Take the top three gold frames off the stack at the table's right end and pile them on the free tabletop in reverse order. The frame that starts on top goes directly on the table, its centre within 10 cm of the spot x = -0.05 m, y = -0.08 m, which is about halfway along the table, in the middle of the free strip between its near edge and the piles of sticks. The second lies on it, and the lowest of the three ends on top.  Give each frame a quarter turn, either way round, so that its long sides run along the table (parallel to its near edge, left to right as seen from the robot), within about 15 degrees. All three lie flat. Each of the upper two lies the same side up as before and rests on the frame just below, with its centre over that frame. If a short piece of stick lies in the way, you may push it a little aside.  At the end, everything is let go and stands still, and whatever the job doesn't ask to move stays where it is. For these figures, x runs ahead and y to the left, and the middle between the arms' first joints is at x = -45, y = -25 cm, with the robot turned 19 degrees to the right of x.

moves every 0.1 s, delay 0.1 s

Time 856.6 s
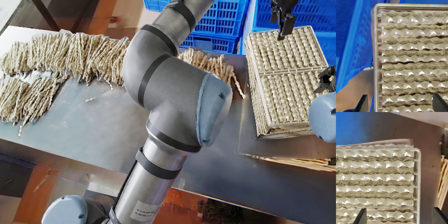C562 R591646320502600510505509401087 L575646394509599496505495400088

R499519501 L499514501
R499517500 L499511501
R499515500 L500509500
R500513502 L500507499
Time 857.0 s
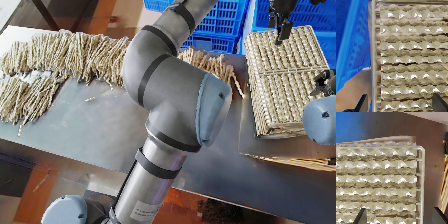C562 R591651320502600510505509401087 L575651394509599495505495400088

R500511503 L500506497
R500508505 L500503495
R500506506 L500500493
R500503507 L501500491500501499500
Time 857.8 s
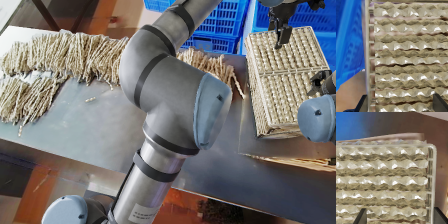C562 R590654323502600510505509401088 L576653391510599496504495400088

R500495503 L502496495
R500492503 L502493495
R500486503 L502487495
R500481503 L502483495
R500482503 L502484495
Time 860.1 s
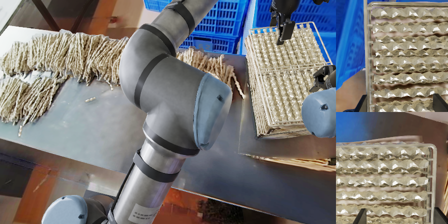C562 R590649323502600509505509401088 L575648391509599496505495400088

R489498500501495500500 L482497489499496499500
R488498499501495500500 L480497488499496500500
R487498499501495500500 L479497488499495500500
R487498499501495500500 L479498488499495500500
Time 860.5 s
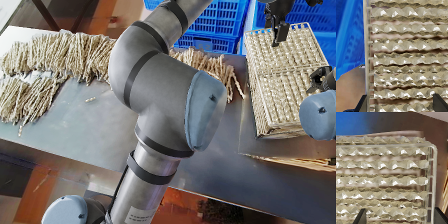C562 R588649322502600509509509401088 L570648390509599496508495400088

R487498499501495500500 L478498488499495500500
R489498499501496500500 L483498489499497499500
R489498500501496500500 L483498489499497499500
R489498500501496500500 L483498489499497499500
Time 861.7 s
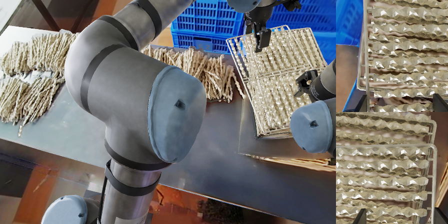C562 R580649319500600509520509402088 L555648385509600497520495402088

R488498501501496500500 L483498489499496499500
R488498501501495500500 L482498488499496499500
R487498501501495501500 L481498487499496499500
R487498500501495501500 L480498487499496499500
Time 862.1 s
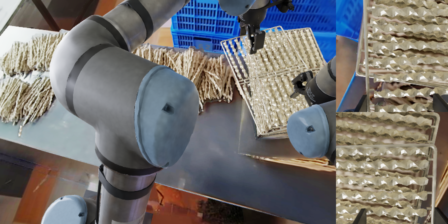C562 R578649319500600509523509403088 L550648383510600497523495403088

R486498500501495501500 L480498487499496499500
R485497500501495501500 L480498487499495499500
R485498501501494500500 L480498487499495499500
R488498501501495500500 L485498488499496499500
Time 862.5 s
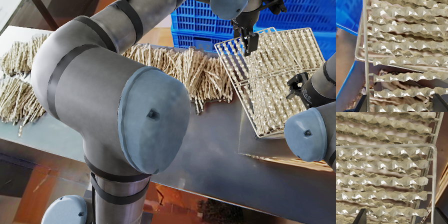C562 R574649318500600509528509404088 L544648381510599498527495404088

R488498501501495500500 L485498488499496499500
R488498501501496500500 L484498488498496499500
R487498501501496501500 L483498488498496499500
R486498501501495501500 L481498487499496499500
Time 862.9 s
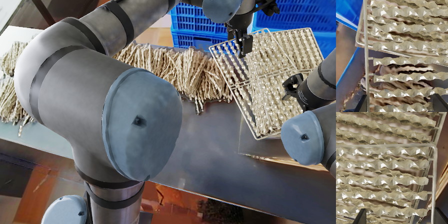C562 R572649317499600509531509405088 L539648379510599498531495405088

R486498501501495501500 L480498487499496499500
R485498501501495501500 L480498487499496499500
R485498501501495501500 L480498487499496500500
R485498501501495501500 L480498487499495500500
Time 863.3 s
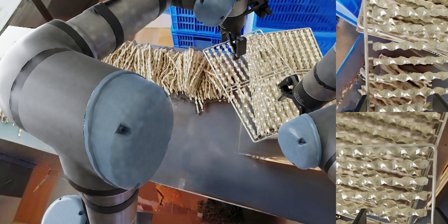C562 R569649317499600509535509407088 L534648377510599498534495406088

R487498502501496500500 L484499489499496500500
R487498502501496500500 L484499489499496499500
R486498502501495500500 L484499489499496499500
R486498502501495500500 L482498488499496499500
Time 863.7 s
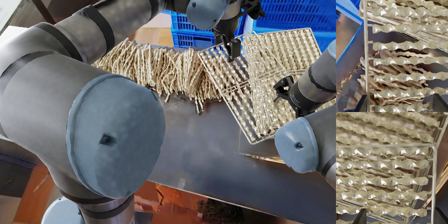C562 R567649316498600509538509408088 L529648376510600498538494408088

R485498502501495501500 L481498488499496499500
R485498502501495501500 L481498487499496499500
R485498501501495501500 L480498487499496499500
R484498501501495501500 L480499487499495499500
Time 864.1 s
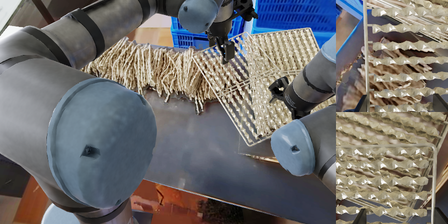C562 R564649316498600508542508410088 L523648374510600498541494409088

R484498501501495501500 L480499487499495499500
R487498502501496501500 L485499489499496499500
R487498502501495501500 L485498489499496499500
R486498502501495501500 L485498488499496499500
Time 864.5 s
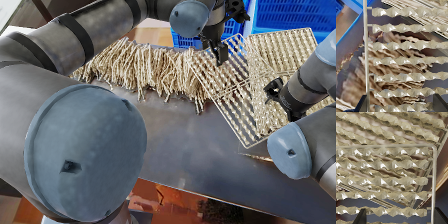C562 R561649315498600508545509411088 L519648372510600499545494411088

R485498502501495501500 L483498488499496499500
R484498502501495500500 L482498487499496499500
R484498502501495500500 L481499487499496499500
R484498502501495500500 L480499487499496499500
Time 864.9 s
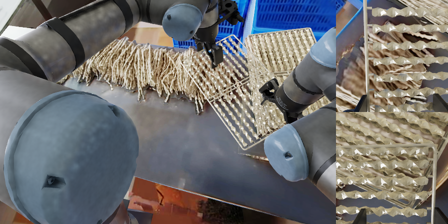C562 R558649315497600508549508413088 L514648370510600499548494413088

R484498502501495501500 L480499487499495499500
R484498502501495501500 L480499487499495499500
R486498502501496501500 L485498489500496499500
R485498502501495501500 L485498489500496499500
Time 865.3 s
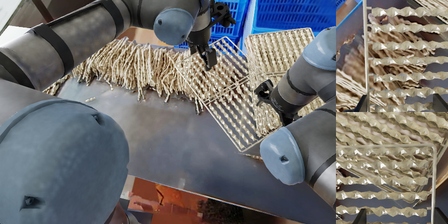C562 R555649314497600508552508415088 L509648367510600499552494415088

R485498502501495501500 L484498489500496499500
R484498503501495501500 L483499488499496499500
R483497503501495501500 L481499488499496499500
R483497503501495501500 L480499488499496499500
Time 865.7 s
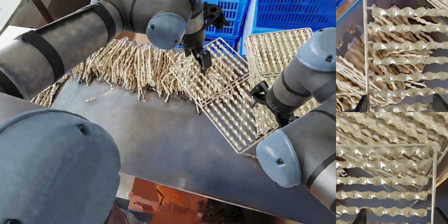C562 R552649314497600508555508417088 L504648365510599499555494417088

R483497503501495501500 L480499487499495499500
R483497502501495501500 L480499487499495499500
R482497502501494501500 L480499487499495499500
R485498502501495501500 L485499489500496499500
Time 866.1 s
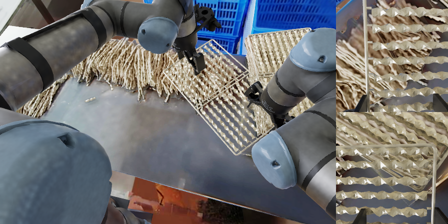C562 R549649314496600508558508419088 L499648363510599500558494419088

R485498502501495501500 L485499489500496499500
R485498503501496501500 L485499489500496499500
R484497503501495501500 L483499488500496499500
R483497503501495501500 L481499488499496499500
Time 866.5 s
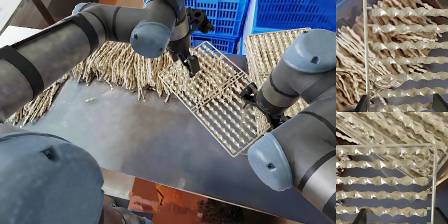C562 R546649314496600507562508422088 L494648361510599500561494421088

R482497503501495501500 L481499487499495499500
R482497503501495501500 L480499487499495499500
R482497502501495501500 L480499487499495499500
R481497502501495501500 L480499487499495499500
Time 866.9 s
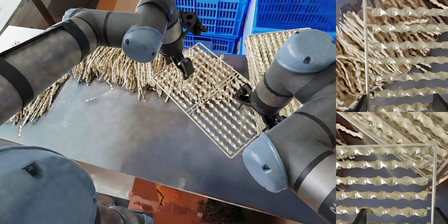C562 R543649313496600507565508424088 L488648358510599500565494424088

R484498502501496501500 L485499489499496499500
R484498502501495501500 L485499489500496499500
R484498503500495501500 L485499489500496499500
R483498503500495501500 L483499488500496499500
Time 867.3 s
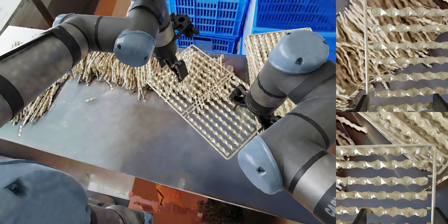C562 R540649313495600507568508427088 L484648356510599501567494426088

R482497503500495501500 L482499488500496499500
R481497502501495501500 L481499487499495499500
R481497502501495501500 L481499487499495499500
R481498502501494501500 L480499487499495499500
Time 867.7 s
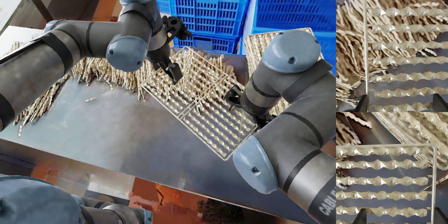C562 R537649313495600506570508429088 L479648354510599501570494429088

R481498503501494501500 L480499487499495499500
R484498503501495501500 L485499489499496499500
R484498502501495501500 L485499489499496499500
R484498502500496501500 L485500488500496499500
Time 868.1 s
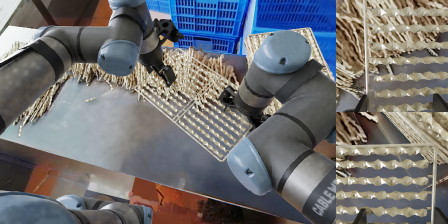C562 R533649313495600506574508433088 L474648351510599501573494432088

R482498502500495501500 L484500488500496499500
R481497502500495501500 L482500487500496499500
R481497502500495501500 L481500487500495499500
R480497502501495501500 L481499487499495499500
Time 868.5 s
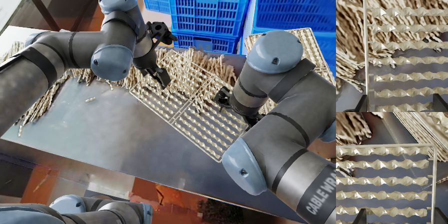C562 R530649313495600506576508435088 L469648349510599502576494435088

R480498502501494501500 L481499487499495499500
R480498502501494501500 L481499486499495499500
R483498502501495501500 L485499489499496499500
R483498503501495501500 L485500489500496499500
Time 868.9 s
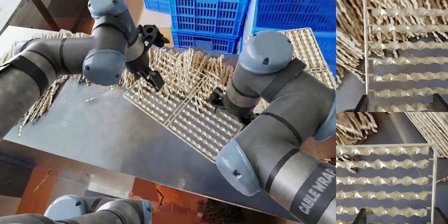C562 R526649313494600506578508438088 L465648347510600502578493438088

R483498503500496501500 L485500488500496499500
R482498502500495501500 L483500488500496499500
R481498502500495501500 L482500487499496499500
R480498502500495501500 L481500486499495499500
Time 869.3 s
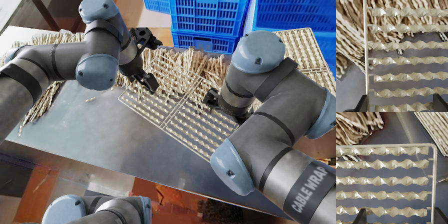C562 R523649313494600505581508442088 L460648344510600503581494441088

R480498502500494501500 L481500486499495499500
R479498502501494501500 L481500486499495499500
R479498502501494501500 L481500486500495499500
R483498502501495501500 L486500489500496499500
